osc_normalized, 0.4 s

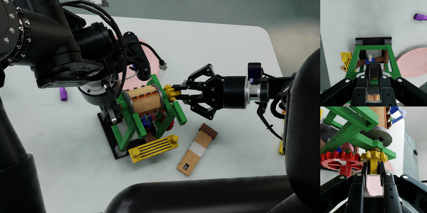R 387 -96 160, 30 80 -51, 68 20 70, 22. L 340 72 171, 8 -30 -95, 97 25 0, 16. Camera 3 203 857, 42 -30 -85, -15 -95 27

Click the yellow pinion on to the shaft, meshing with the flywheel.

[0.012, -0.015, 0.001, 0.000, 0.000, 0.000, 0.76, -0.004, 0.009, 0.002, 0.000, 0.000, 0.000, 1.00]
